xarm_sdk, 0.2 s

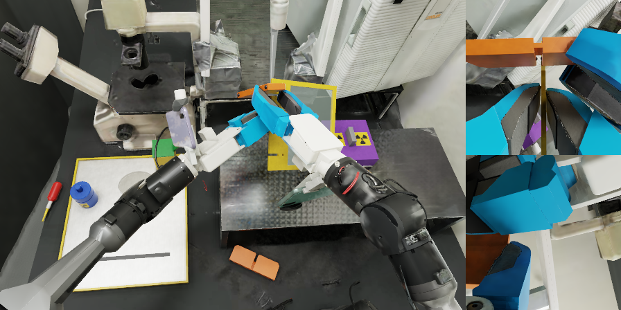R 400 -147 382, 91 30 -28, -21 93 30, 41. L 400 -166 332, 54 -84 6, -57 -31 76, 5. Camera -3 10 856, 50 -12 -86, -14 -99 6
right.set_servo_cartesian([400.1, -146.7, 382.0, 132.8, 66.0, 148.2])
right.set_gripper_position(236)
left.set_servo_cartesian([399.5, -166.1, 332.4, 85.1, -40.5, 35.8])
left.set_gripper_position(29)

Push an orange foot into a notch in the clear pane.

right.set_servo_cartesian([403.1, -176.2, 368.1, 139.5, 65.5, 148.9])
right.set_gripper_position(0)
left.set_servo_cartesian([408.7, -148.1, 353.7, 82.0, -39.9, 39.8])
left.set_gripper_position(0)
